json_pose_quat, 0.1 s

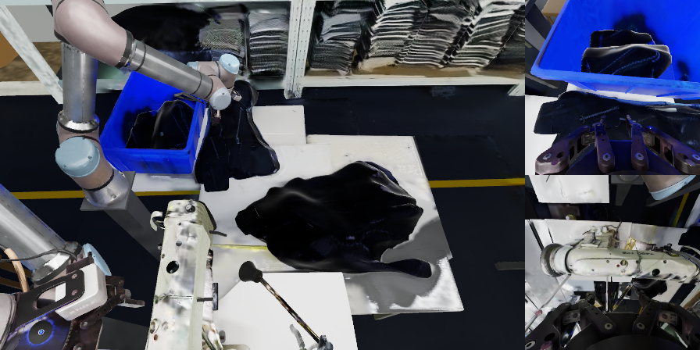R 376 -284 526, 50 0 -86, -2 100 -1, 88. L 371 602 77, -31 -1 -95, -2 100 0, 43. Camera 558 -310 989, 2 55 -84, 100 -3 0
{"right": {"position": [0.376, -0.284, 0.526], "rotation": [0.261, -0.010, 0.965, -0.003], "gripper": 0.088}, "left": {"position": [0.371, 0.602, 0.077], "rotation": [0.159, 0.012, -0.987, 0.002], "gripper": 0.043}}

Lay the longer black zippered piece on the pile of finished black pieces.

{"left": {"position": [0.370, 0.616, 0.008], "rotation": [0.177, 0.012, -0.984, 0.003], "gripper": 0.044}}
